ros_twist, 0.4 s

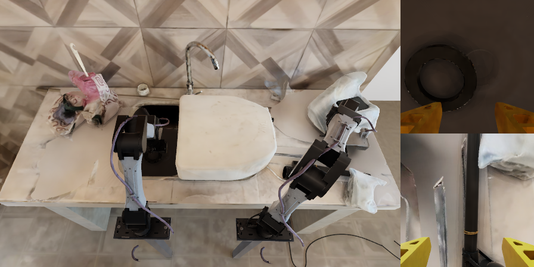R 261 -510 160, -7 -42 -90, -99 13 2, 61. L 397 234 -96, 19 -1 -98, -1 -100 1, 45. Camera -184 8 979, 54 1 -84, 1 -100 0

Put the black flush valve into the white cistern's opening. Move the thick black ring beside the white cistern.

right_twist: {linear: {x: -0.004, y: 0.002, z: -0.074}, angular: {x: 0.00, y: 0.00, z: -0.01}}
right_gripper: {position: 0.060}
left_twist: {linear: {x: 0.000, y: -0.001, z: -0.029}, angular: {x: 0.00, y: 0.00, z: 0.00}}
left_gripper: {position: 0.045}
